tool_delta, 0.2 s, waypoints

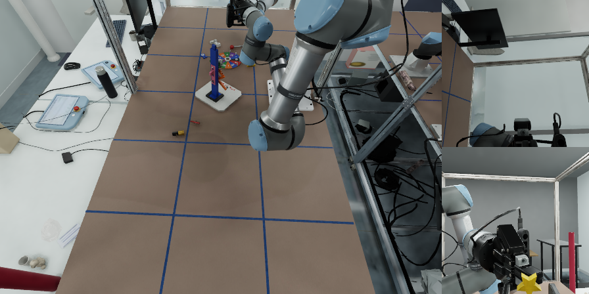R 85 485 1204, -21 -7 -97, -98 1 21, 44. L 71 478 1160, -31 5 95, 3 -100 7, 5. Camera 1006, 0 82 57, 100 0 0

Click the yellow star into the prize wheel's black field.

R500500513500500500499 L500500500500500500495
